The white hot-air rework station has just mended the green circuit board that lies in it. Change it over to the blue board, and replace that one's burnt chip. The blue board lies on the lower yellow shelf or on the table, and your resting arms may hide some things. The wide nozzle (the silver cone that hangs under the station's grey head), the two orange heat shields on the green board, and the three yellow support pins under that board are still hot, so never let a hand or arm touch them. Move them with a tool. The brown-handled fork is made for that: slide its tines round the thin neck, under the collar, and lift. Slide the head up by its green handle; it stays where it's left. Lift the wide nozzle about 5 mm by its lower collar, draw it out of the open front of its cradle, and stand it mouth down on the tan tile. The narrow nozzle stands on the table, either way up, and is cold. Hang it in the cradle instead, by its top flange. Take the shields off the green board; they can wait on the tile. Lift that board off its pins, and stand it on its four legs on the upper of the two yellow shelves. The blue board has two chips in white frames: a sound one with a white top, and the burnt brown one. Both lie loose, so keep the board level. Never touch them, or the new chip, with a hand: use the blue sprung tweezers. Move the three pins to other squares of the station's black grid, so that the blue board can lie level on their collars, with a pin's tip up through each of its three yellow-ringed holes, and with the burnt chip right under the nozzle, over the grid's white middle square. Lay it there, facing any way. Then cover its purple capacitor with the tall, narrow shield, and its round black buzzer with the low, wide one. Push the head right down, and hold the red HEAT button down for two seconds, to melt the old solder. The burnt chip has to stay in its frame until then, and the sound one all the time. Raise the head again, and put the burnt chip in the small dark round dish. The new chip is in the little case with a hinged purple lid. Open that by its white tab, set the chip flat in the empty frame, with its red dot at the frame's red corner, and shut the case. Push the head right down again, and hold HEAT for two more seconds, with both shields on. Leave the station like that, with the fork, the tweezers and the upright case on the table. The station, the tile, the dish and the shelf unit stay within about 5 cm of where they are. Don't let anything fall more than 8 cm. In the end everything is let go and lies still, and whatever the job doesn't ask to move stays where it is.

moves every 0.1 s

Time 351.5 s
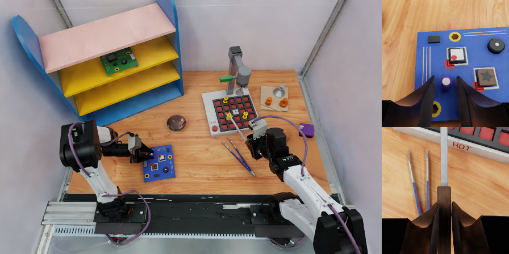C558 R553722361466560572590499544016 L451734358595529511511502401028

R472498513500510504490
R484498513501508502490
R492497514501506501490
R498492515503505501490
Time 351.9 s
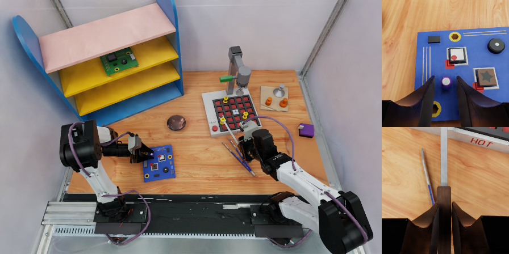C558 R547726360467564569591501541016 L451734358595529511511502401028

R500490515504504501490
R499486514505504501490
R499486514505504501490
R499487514504504501490
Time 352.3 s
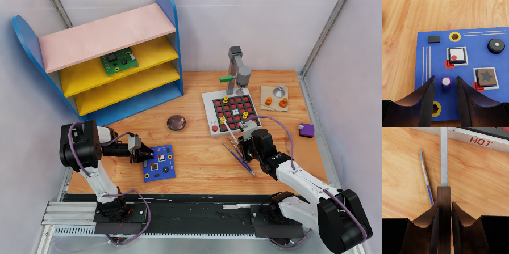C558 R547727361468565569591501541016 L451734358595529511511502401028

R499487513504503501490
R499488512504503501490
R500492508503502501490
R501496504
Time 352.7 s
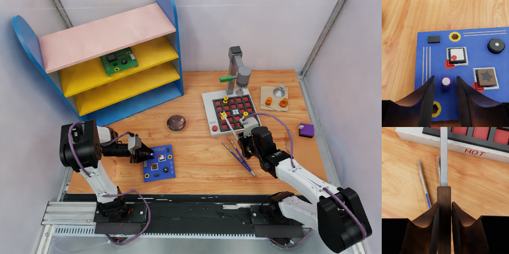C558 R547724364470562573592501538016 L451734358595529511511502401028

hold
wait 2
R500503499499500500490
R500506499498500499490
R500506499
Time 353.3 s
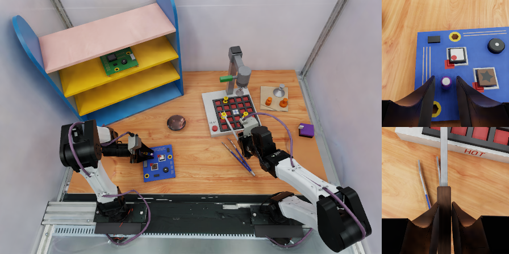C558 R547724364470562572593501538016 L451734358595529511511502401028

R500505499
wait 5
R500502498
R500503498499500500490
R500503498
R500503498
R500503498
R500503498
R500503498
R500503498
R500503498
R500502498
R500502498
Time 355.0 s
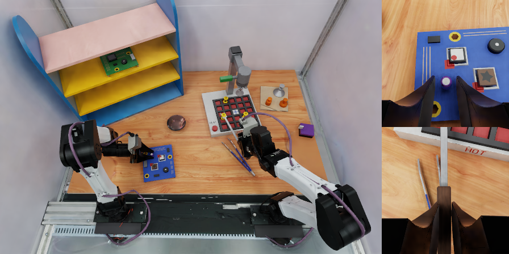C558 R547725364470563572593501538016 L451734358595529511511501401028

R501502499
R501502499
R501502499
R501502499
R501502499
R501502499
R501502498
R501502498
R501502498
R501502498
R501502498
R501502498
R501502498
R501502499
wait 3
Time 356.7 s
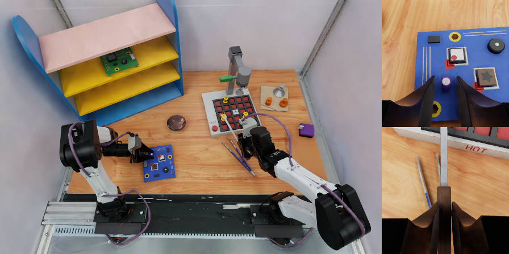C558 R547726364470564571593501538016 L451734358595529511511501401028

R500504499498500499490 L500499500500500500472
R501508499496500498490 L500500500501500500472
R501511498495500498490 L500499500501500500482
R501513498495500498490 L500500500501500500487
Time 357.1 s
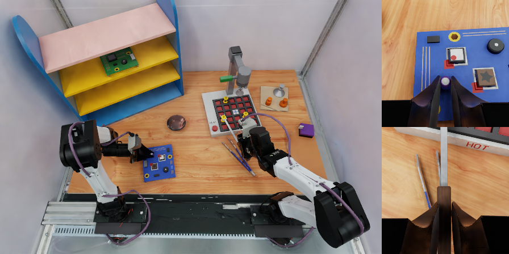C558 R547727363471566570593501538016 L451734358595529511511501401014

R501508499496500499490 L500500500501500500487
R501504499 L500500500501500500487
R500502500 L499494506504500501490
R500502500 L498489511506500501490
L498485510506500501490
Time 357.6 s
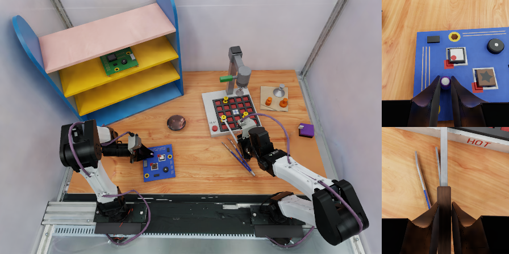C558 R547729363471567569593501538016 L451734359595529511511502401014

L498481509505500501490
L499479504503500501490
L500480500
L501480497
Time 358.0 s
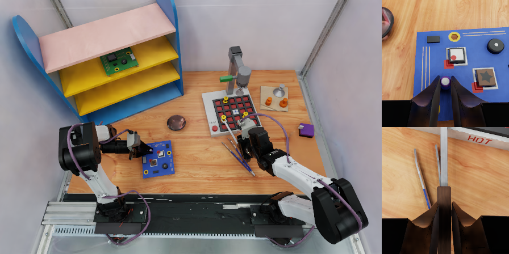C558 R547730363472568568593501538016 L451730361595530513511507401014

R499498501 L501481496
R499497501 L501478495
R499497501 L501474495497500499490
R499497502 L501475497498500500490
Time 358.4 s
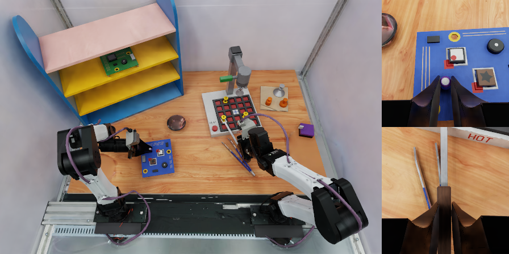C558 R547730362472569567593501538016 L451725361595530513511507401014

R499497502 L500477499499500500490
R499496502 L501491494497500499490
R499496502 L501502490494500499490
R499496502 L501505490494500499490
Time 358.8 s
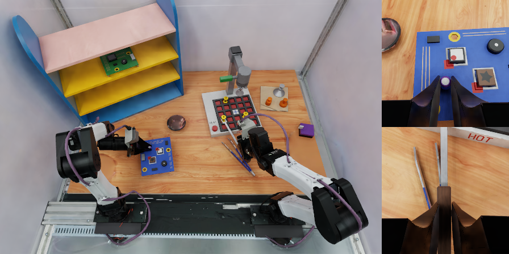C558 R547730362472569567593501538016 L451723361595530513511507401014

R499497502 L501505490494500499490
R499498501 L501504490495500499490
R499498501 L501503491495500499490
L501503491495500499490
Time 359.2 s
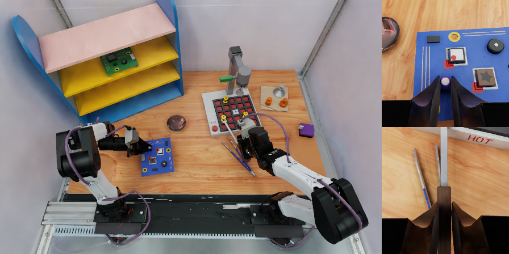C558 R547729363472568568593501538016 L451723361595530512511506401014

L501502491495500499490
L501502491496500499490
L501501494
L500500497
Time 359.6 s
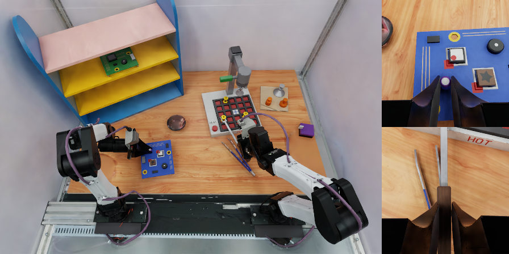C558 R547729363472568568593501538016 L451724359595529511511502401014

hold
hold
hold
hold
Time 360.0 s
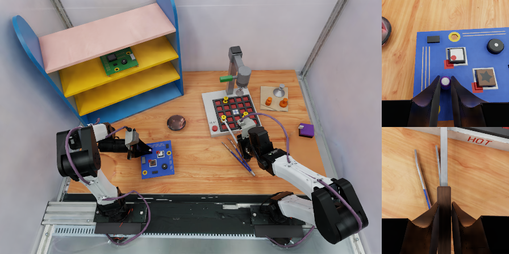C558 R547729363472568568593501538016 L452724358595529511511501401014

hold
R501500498
R502501496
R502501496
R502502496
R502505495
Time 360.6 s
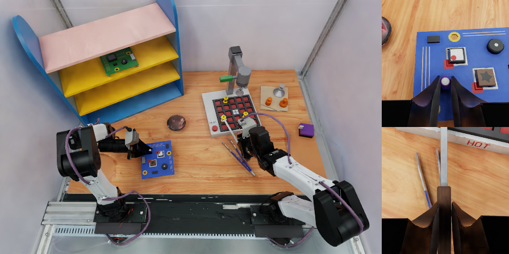C558 R547728363471566569593501538016 L452724358595529511511501401014

R502507495
R503507495
R503507495
R502506495
R502506495
R502506496
R502505496
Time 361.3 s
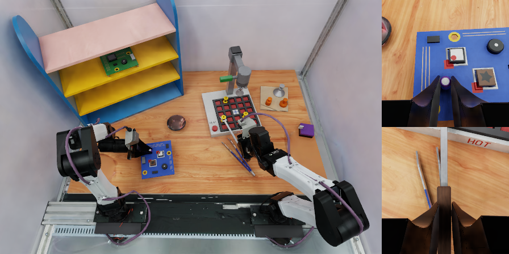C558 R547728363471567568593501538016 L452724358595529511511502401014

R502505496
R502504497
R501502499
hold
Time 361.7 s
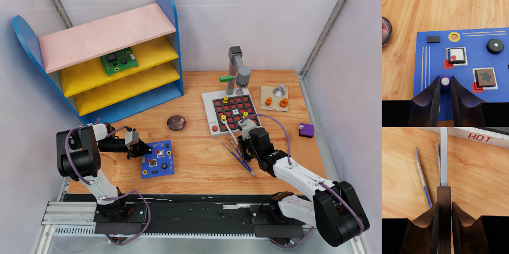C558 R548729362472568568593501538016 L452723358595529511511502401014

hold
R501500499
R502500496
R502500497
R501500497
hold
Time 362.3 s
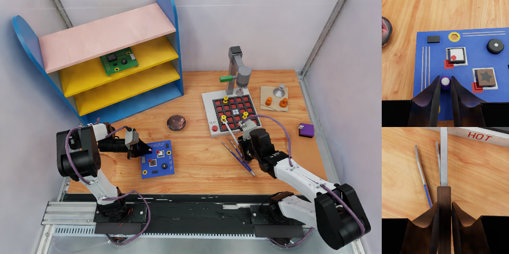C558 R548729361471567568593501538016 L452723358595529511511502401014

hold
hold
R503503493498500499490
R506504486497500499490
R510505479496500498490
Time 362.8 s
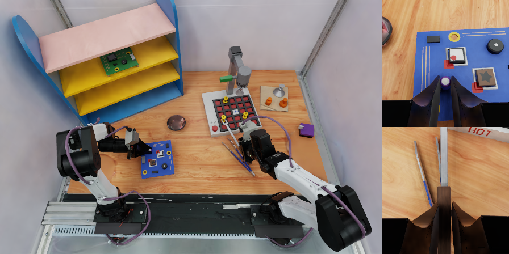C558 R548729360472568567593501538016 L452723358595529511511502401014

R511504474495500498490
R516499470495502498490
R521496467494503497490
R528481477498509499490
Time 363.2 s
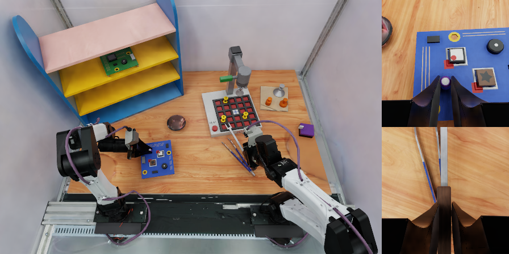C558 R553727352473568568593501537016 L451723358595529511511502401014

R534470488501514500490
R539467498503516500490
R540463505504516500490
R537468515506513500490
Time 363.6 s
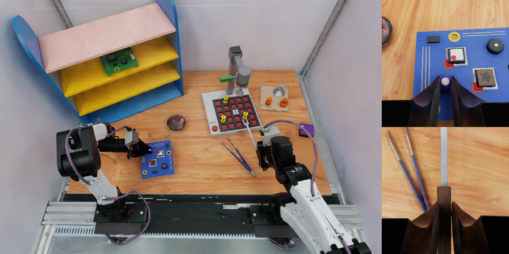C558 R565719351485565574598501518016 L451723358595529511511502401014

R532476521507509499490
R532497527506510499490
R534512533506512498490
R534520538507515498490
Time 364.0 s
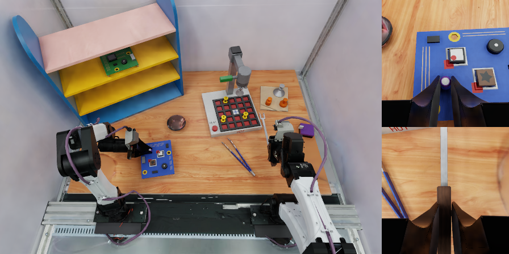C558 R575719355496564577600502504016 L451723358595529511511502401014

R533526537506516498490
R525512544508512498490
R520497553511510498490
R515493553508506498490
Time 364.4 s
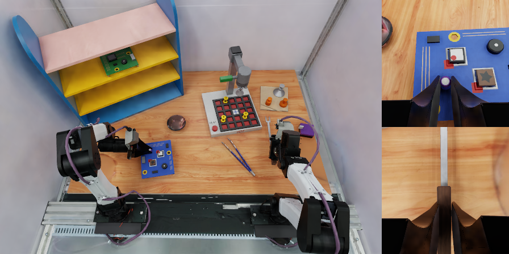C558 R582733362505570571600502492016 L451723359595529511511502401014

R511490551506504498490
R509485543507503498490
R508484532507502498490
R506484522507502498490
